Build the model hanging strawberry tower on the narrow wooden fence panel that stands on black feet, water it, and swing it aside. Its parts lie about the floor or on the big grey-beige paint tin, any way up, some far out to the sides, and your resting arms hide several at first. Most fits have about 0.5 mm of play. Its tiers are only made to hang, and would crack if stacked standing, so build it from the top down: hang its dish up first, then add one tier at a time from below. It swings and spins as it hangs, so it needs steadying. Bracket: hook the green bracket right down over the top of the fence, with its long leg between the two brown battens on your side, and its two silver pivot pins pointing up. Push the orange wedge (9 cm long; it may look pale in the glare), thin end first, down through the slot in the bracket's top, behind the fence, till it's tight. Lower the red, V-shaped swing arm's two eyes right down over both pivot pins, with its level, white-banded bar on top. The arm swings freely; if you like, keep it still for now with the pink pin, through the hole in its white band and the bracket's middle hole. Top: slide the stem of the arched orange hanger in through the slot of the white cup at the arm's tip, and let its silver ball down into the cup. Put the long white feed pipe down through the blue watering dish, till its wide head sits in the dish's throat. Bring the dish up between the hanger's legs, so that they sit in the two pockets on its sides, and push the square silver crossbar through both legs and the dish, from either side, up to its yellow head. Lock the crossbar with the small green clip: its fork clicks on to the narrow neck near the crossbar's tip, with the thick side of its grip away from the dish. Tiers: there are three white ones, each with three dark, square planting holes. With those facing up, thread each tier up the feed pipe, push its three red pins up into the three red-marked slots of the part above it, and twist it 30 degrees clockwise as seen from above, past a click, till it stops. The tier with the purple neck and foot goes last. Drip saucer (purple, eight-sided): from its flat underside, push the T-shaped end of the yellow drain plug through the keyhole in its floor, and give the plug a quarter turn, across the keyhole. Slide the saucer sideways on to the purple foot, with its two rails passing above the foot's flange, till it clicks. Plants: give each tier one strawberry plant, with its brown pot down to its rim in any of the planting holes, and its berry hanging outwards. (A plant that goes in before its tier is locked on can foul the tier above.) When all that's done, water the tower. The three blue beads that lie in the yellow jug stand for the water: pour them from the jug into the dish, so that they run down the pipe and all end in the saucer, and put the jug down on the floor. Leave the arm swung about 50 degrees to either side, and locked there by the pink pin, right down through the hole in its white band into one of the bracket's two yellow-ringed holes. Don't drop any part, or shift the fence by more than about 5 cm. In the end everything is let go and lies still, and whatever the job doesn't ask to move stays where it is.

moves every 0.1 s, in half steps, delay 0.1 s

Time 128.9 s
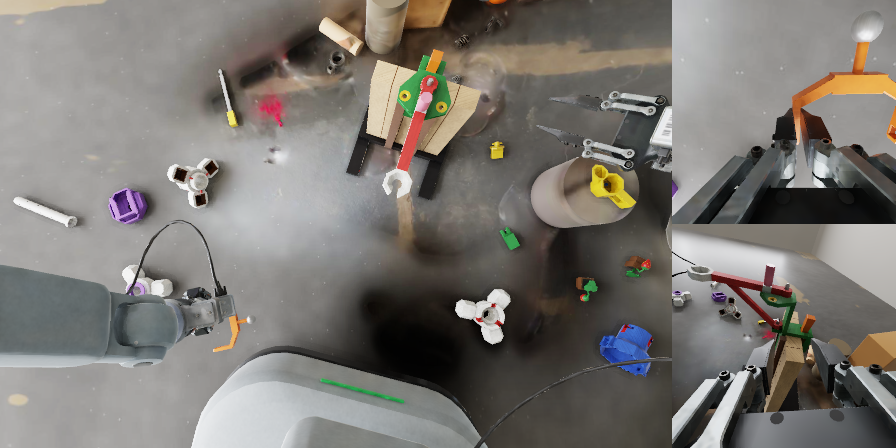C586 R564632295415536539530471591036e635572182 L425715220502600500523499403007e382562241

L548420574502502491494
L549420572501504487494
L545420571500502485494e498426486
L550420574502504483494e503428487
L551420571501506481494
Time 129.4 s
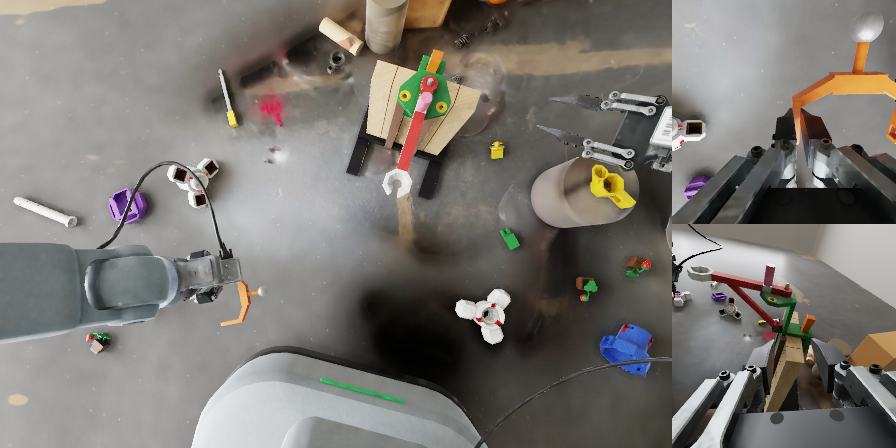C586 R564632295415536539530471591036e635572182 L435697236510600499521497402007e379545237

L553422569501506479494
L555422569502506477494
L555422569502506477494
L558422564502506475494e480488464
L561422563501506473494e476502463
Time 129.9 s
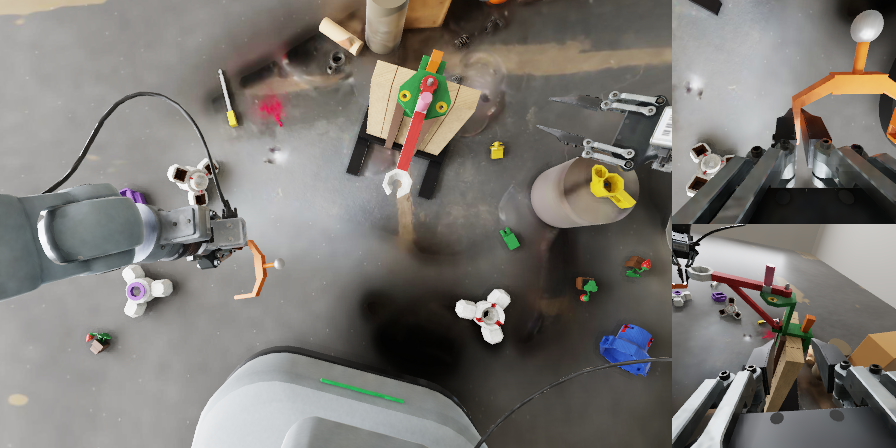C586 R564632295415536539530471591036e635572182 L451676253531595497514492401007e379532231

L569422559500506469494
L571422558502508467494
L572430548501510465494
L573436541501510463494e492528502
L567448528499508465494e496532509
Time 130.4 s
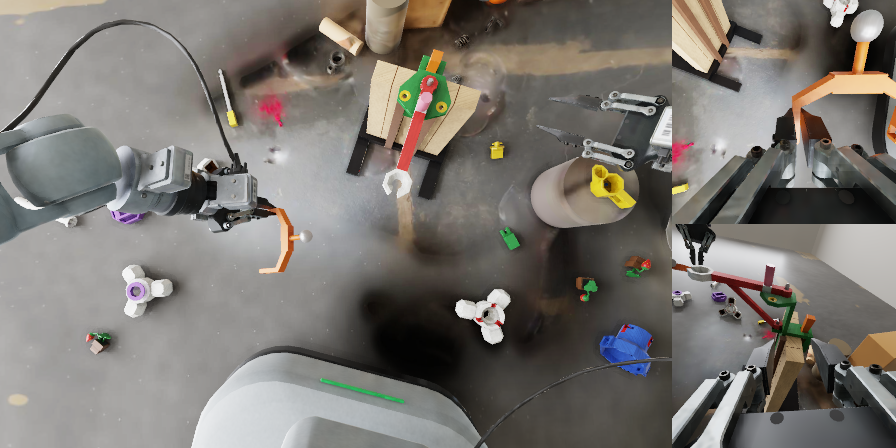C586 R564632295415536539530471591036e635572182 L470656265557582493502489401007e376533227

L562456523499508465494
L562464515498508468494
L559472512498508468494
L561480505497510466494
L561488503497510466494
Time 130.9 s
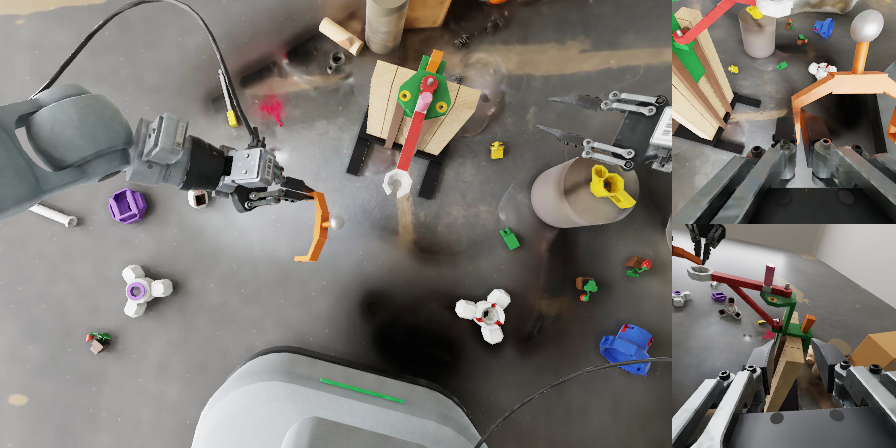C586 R564632295415536539530471591036e635572182 L488645269580559486491489401007e379539234

L560496501497510466494e530548552
L559500497499510465494e531562550
L558510500499510463494
L558516500497510464494
L550528508496508470494e541596541
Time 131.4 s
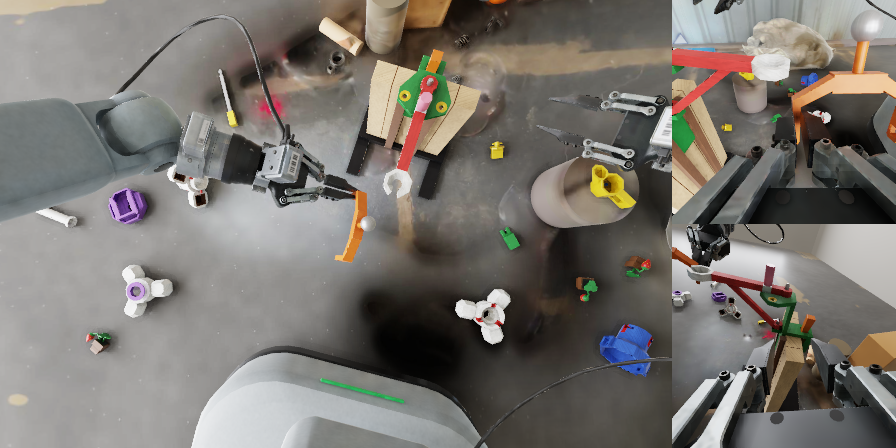C586 R564632295415536539530471591036e635572182 L504642268593529477478493403007e388552248

L538528511497506474494e528598522
L531520517500504477494
L515514511501502487494
L510510516500502492494e505548495
L509510518500502492494e501556489
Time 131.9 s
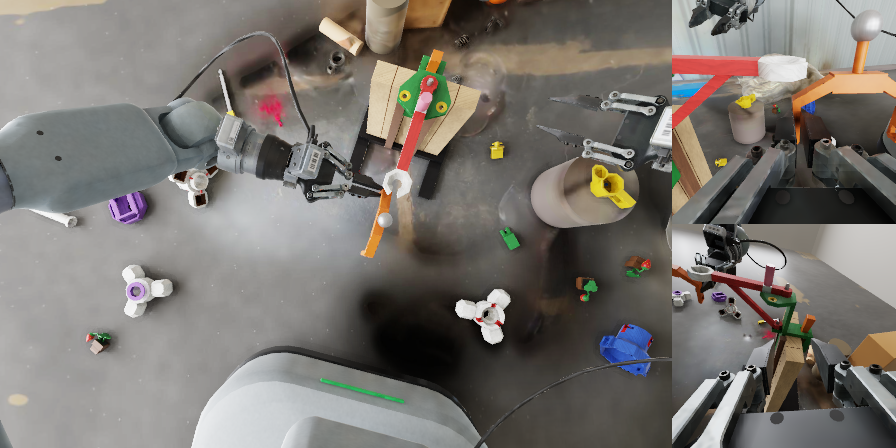C586 R564632295415536539530471591036e635572182 L513647269595510471471496404007e397569255

L510508522499500490494
L506508517500500492494
L505508513500502494494
L505506513500502494494e503544487
L508506515500502494494e499552482
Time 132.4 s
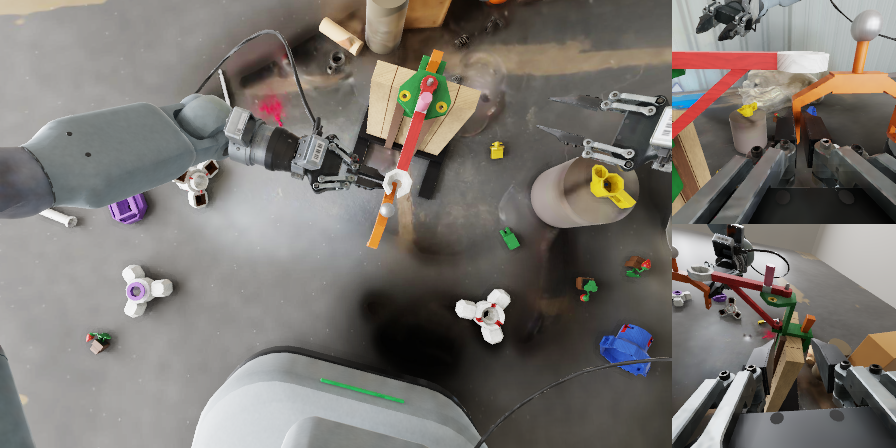C586 R564632295415536539530471591036e635572182 L516648273595503469469498405007e400579254

L504504515500500494494
L501504510
L499502504
hold
hold
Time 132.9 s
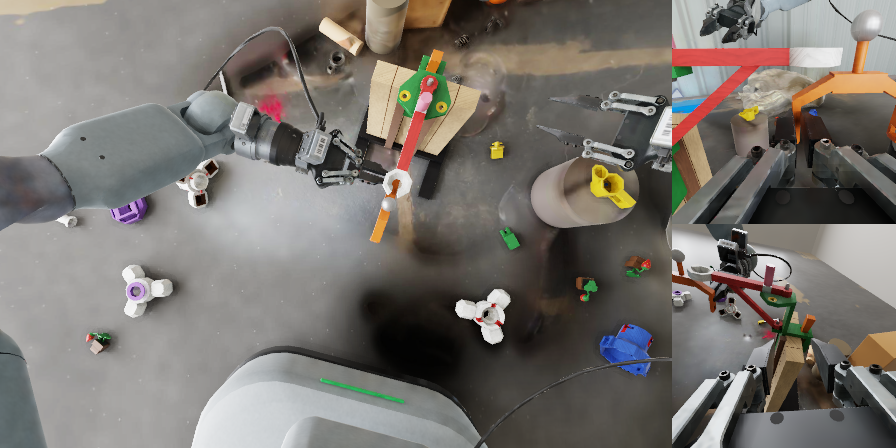C586 R564632295415536539530471591036e635572182 L517649275595500469469499405007e400585252

hold
L504500507
L510498514500496500494
L511498520e499524490
L509500518e500532485
L506498523
L503500520
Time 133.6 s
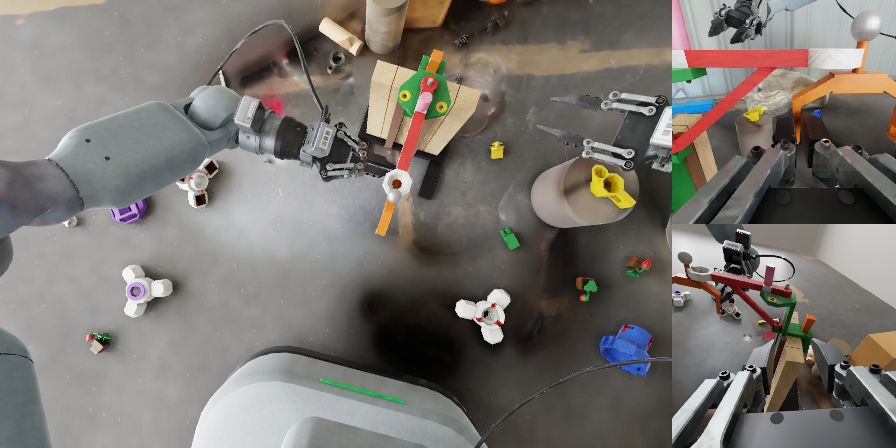C586 R564632295415536539530471591036e635572182 L518648278595500470470499405007e401589251

L504500515
L503500514e504526491
L504500515e505530486
L504498517
L503500512
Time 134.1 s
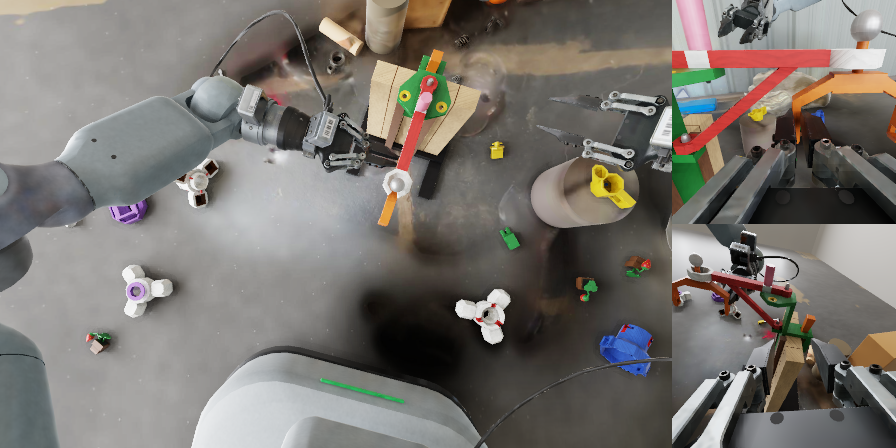C586 R564632295415536539530471591036e635572182 L520648282595500470470500405007e402593250

hold
hold
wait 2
L500506500
L500512500
L500512498
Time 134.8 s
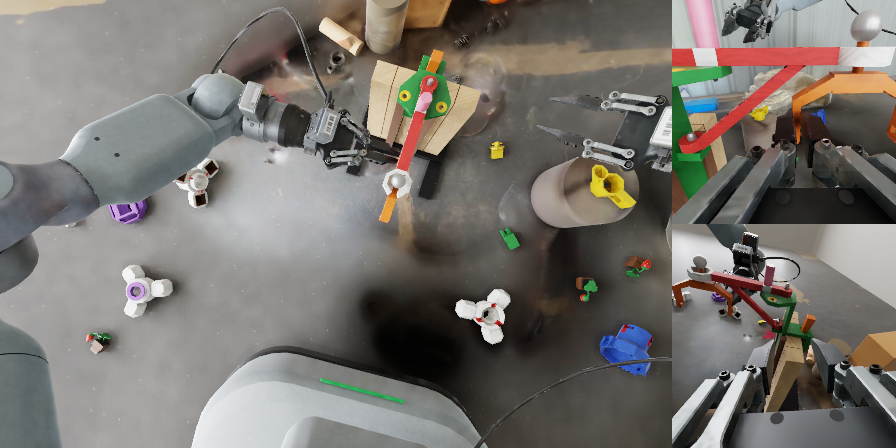C586 R564632295415536539530471591036e635572182 L520649283595500470470499405007e403594250

L500512500e503524489
L500514500e505530486
L500510502
L498506500
hold
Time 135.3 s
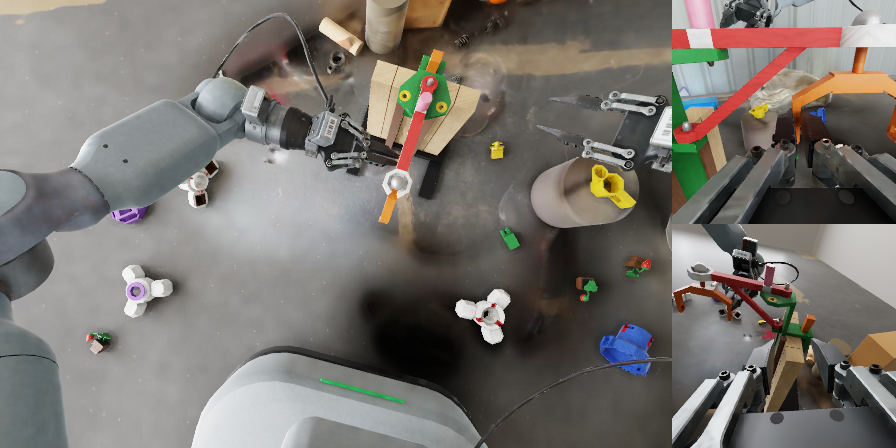C586 R564632295415536539530471591036e635572182 L520652283595500470470499405007e403598248

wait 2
L500502500500502500522
L500500500500502500522
L500500502500500500518
L500500502500498500506
hold
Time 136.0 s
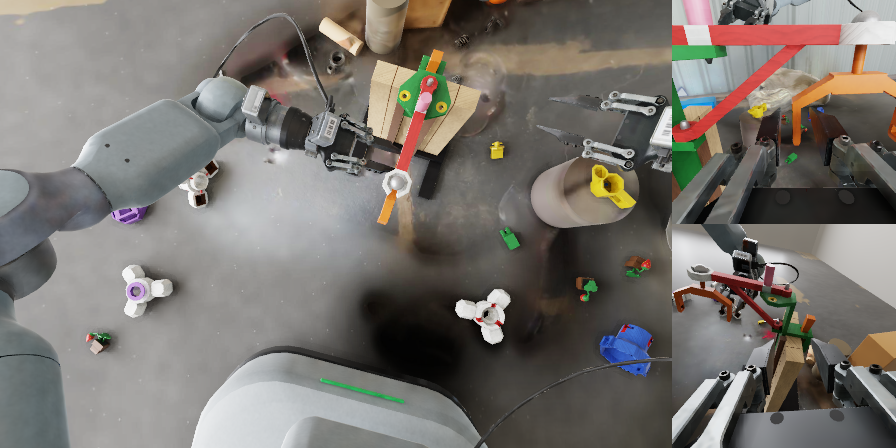C586 R564632295415536539530471591036e635572182 L520652282595500469469499405026e404598248

hold
hold
R503502495486502493540 L475500506
R506504490471504485540 L446500516
R508496483468504481530 L431502528
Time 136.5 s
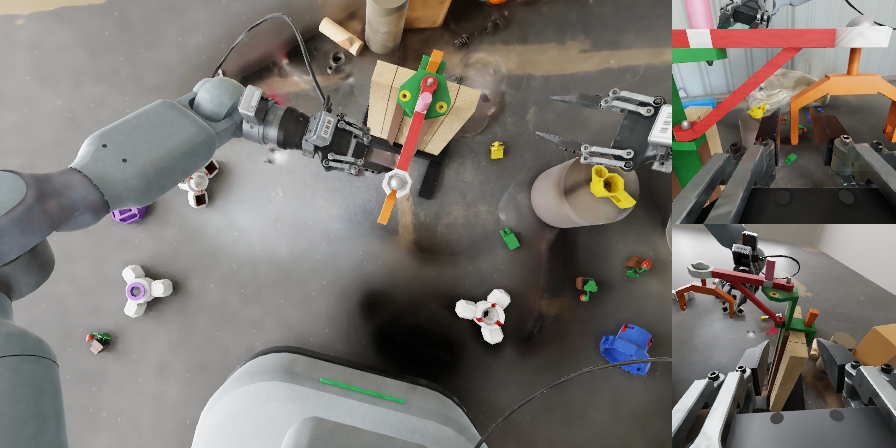C586 R564634294417542537530477593057e635571182 L517652283595499469469499405027e402598247

R509496477468504481511 L433502528e484510479
R513502470468504479500 L451506517497482503522e454506458
R514504467470502479500 L464510511490464502522
R519504462470500479500 L457514486488464503516
R523506459469498477500 L453514477488466501505
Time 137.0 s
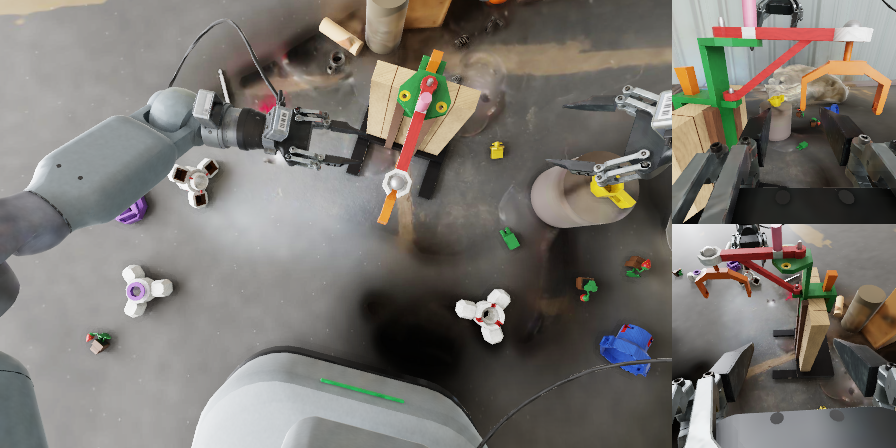C586 R567635288427563526532497595077e636565182 L503653289599501483483496401045e394597240

R523508459469496477500 L441518478488466503500e433482422
R524508457472496478500 L438522477488466503500e441482422
R518506475482498486500 L461510485492478500500
R520506474484496487500 L463512485492480500500
R527512460479492483500 L449514493494472500500
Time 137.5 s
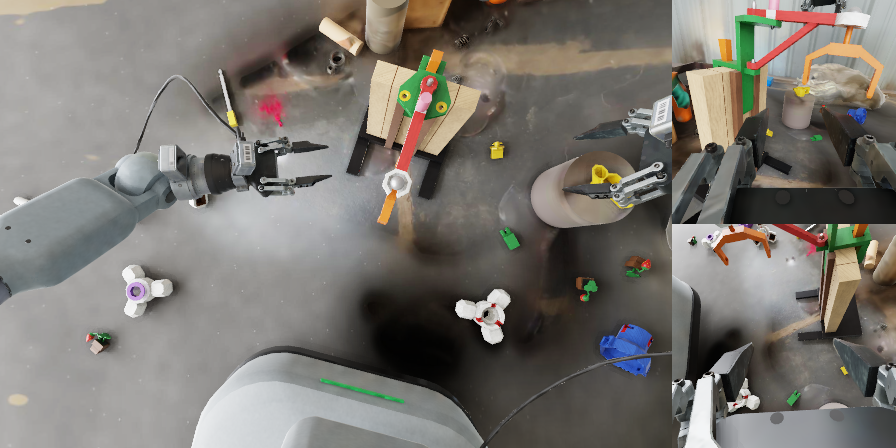C586 R573637277441580505530517594077e635560187 L489658286599504514514487402049e378591223

R525510467481494484500 L449520486492478502500
R526510466483494484500 L452520483490478502500e476486455
R534516456481492482500 L444516490492472502500e474484449
R530514463484492486500 L445520485492476502500
R533516461484490486500e492462518 L449518486492478502500
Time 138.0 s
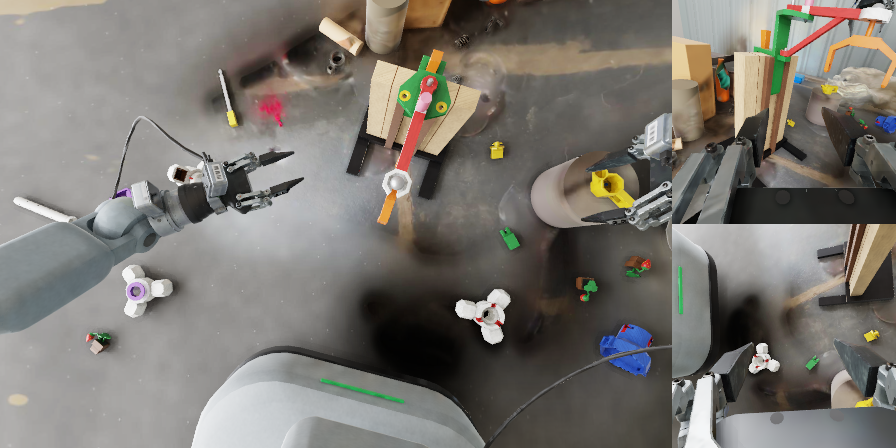C586 R580640267453587488527527592077e634556190 L476662285593507535536483408049e372586214

R541518450483486482500e491456521 L440518491492474502500
R541518452483488482500 L443522486492476502500
R540520453486488487500 L447522487492478502500
R540524448488484486500 L442520490492474502500
R542524448488484486500e494468508 L437520489492474502500
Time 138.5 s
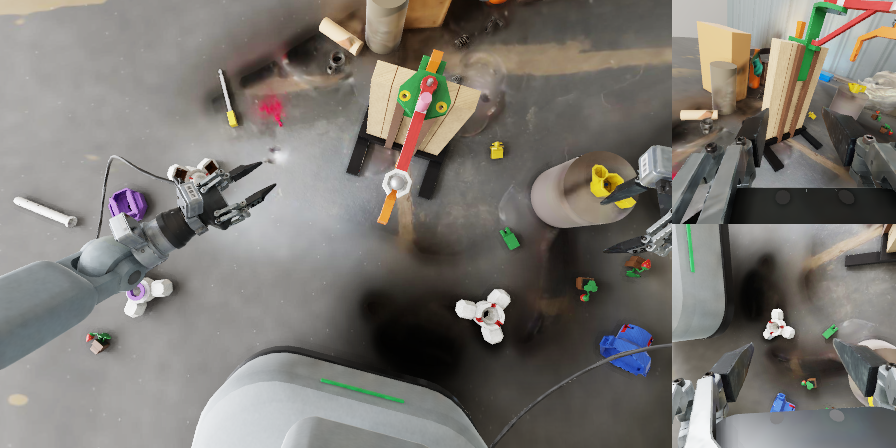C586 R590646255469590470521537590077e632550194 L460668283582512555557478421049e368582203

R540524448489484490500e493466506 L437520487492474502500
R547526449491482490500 L435522490494474501500
R547528449494484491500 L439522489494476501500
R542528448494484493500 L435524490492474502500
R544530447497484495500e500478492 L433522490492472502500
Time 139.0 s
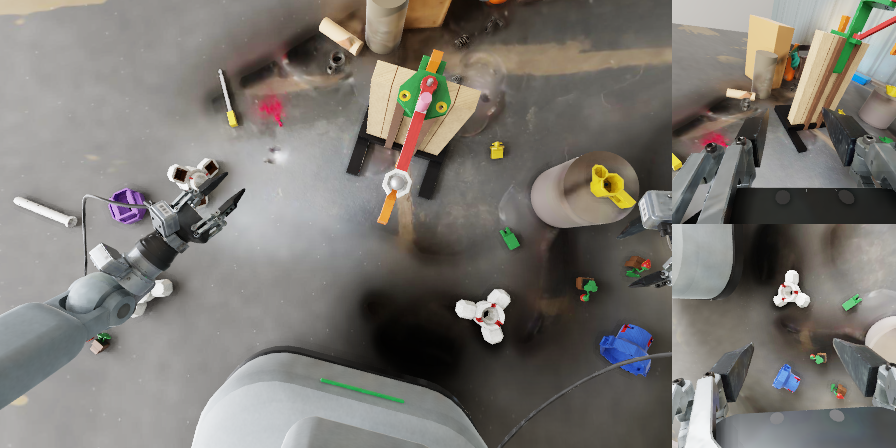C586 R601652242482590460511542590077e632546194 L443674280567517572574475437049e366582190

R541530450497484497500e497472497 L437522487492474502500
R545530451497484497500 L437522487492474502500
R544534454499484496500 L433522490492474502500
R543536452500486498500 L435522490492474502500
R540536453502484500500e503488481 L434522492493474504500e510510442
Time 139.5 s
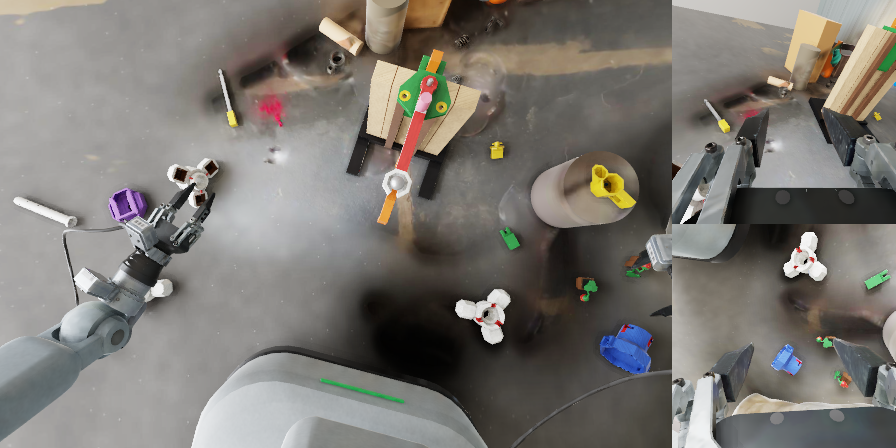C586 R613660231491590457499543590077e633543190 L426680278548524584587473458049e366582179

R541540452504484501500e503486481 L435522490492474502500e514514432
R544536454504486501500 L433522490494474501500
R542538456505486503500 L434520492494474501500
R541540459507486502500 L430524491492472502500e520518441
R539542459507486502500 L433524488493474504500e527524427
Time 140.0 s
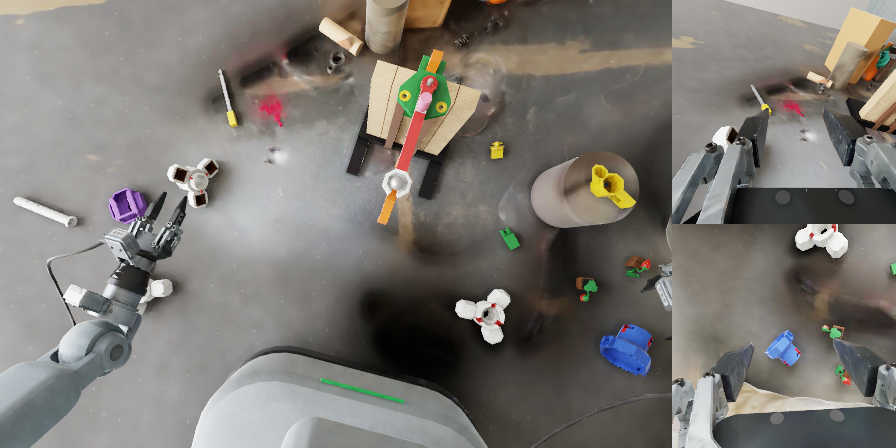C586 R624670220497592460486539591077e635543183 L410685276527531591594473481049e368584167

R539544457507486504500e507506469 L429522489495474503500
R539546459507486504500e508508465 L431520495495474503500
R541544460509486502500 L432524493492474502500e534528446
R538548463511486503500 L435526488492474502500e541534436
R538550461512486505500 L427522490495470503500
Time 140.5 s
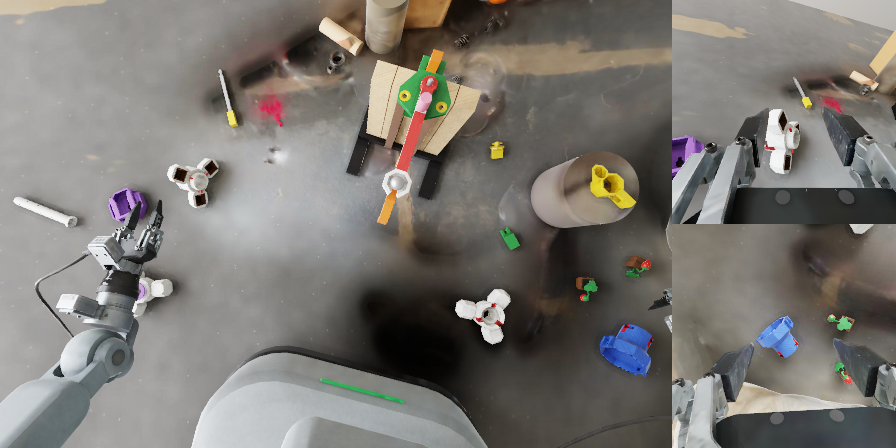C586 R635682212500595468472530591077e637546173 L393692273505537593597475505049e374590154

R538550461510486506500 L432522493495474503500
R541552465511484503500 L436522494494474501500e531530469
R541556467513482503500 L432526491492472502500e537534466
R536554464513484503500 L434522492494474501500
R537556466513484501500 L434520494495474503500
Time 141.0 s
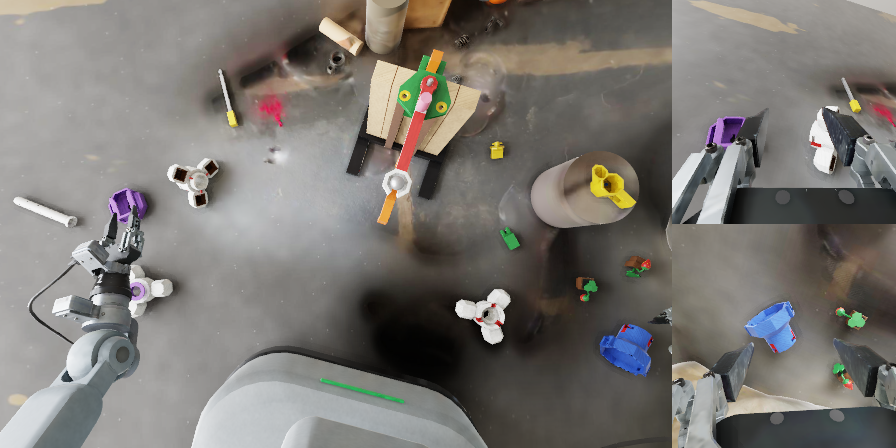C586 R644695205500598480456518588077e639550164 L376698270482542589593478529049e382597145

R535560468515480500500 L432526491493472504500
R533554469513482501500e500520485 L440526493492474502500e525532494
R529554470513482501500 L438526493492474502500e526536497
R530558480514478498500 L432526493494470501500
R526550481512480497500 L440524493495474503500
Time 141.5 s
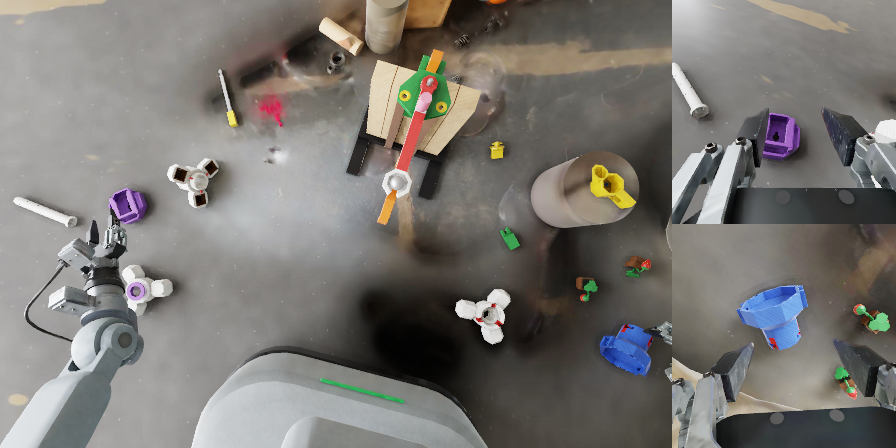C586 R651707200502600493442507581077e639554161 L362704268463547580585483550049e387603145

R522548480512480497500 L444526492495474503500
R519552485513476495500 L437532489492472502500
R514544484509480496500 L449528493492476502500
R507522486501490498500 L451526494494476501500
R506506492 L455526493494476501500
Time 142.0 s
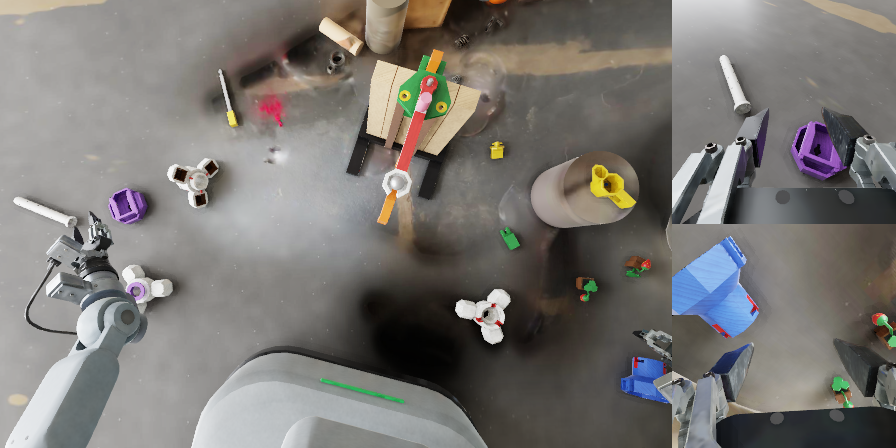C586 R655720198504600506427499568077e639559167 L346710266444550566571489569049e390610149

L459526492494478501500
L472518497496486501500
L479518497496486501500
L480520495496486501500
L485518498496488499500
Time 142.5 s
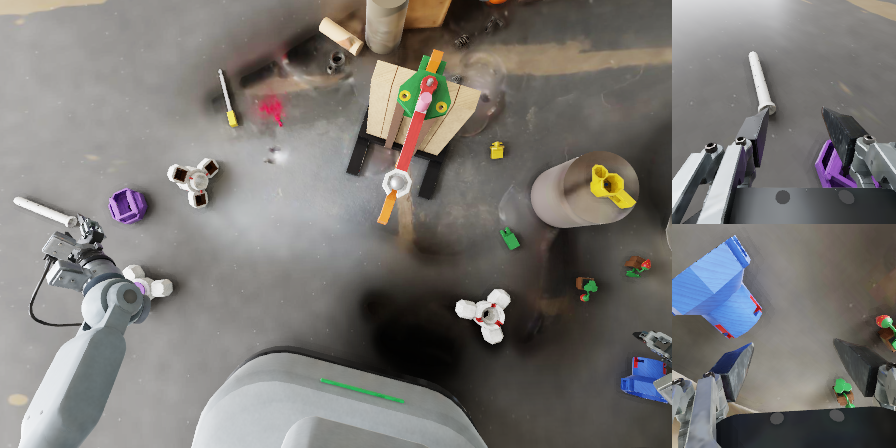C586 R656720197505600506426500568077e639559167 L337715264432551553558493581049e393617155

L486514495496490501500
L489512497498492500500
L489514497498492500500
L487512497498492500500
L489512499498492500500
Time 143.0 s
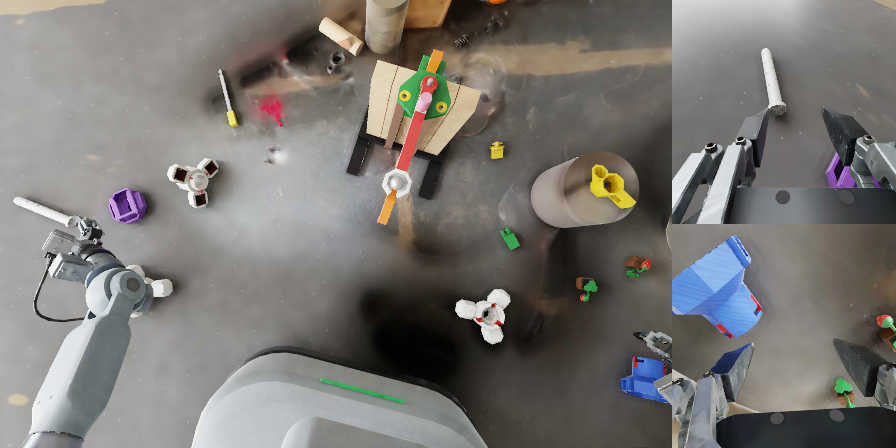C586 R656720197505600506426500568077e639559168 L333718263428552546551495586049e395621159

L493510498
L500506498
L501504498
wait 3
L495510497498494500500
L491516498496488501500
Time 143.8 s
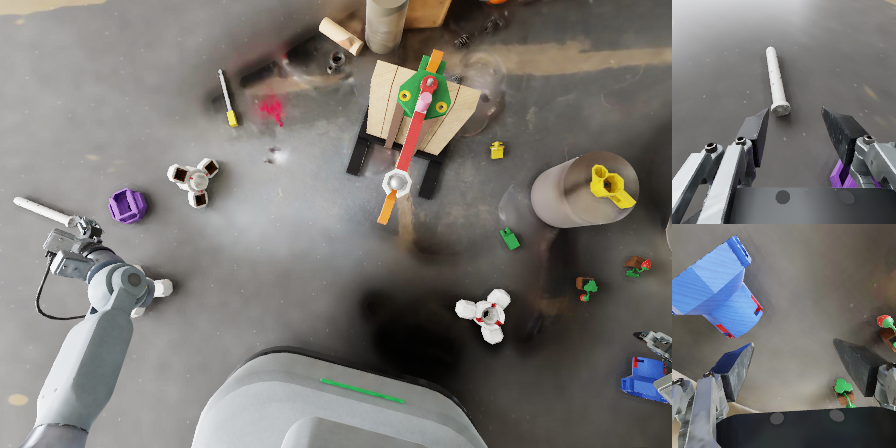C586 R656720197505600506426500568077e639559168 L332719263426552543548496588049e396622161

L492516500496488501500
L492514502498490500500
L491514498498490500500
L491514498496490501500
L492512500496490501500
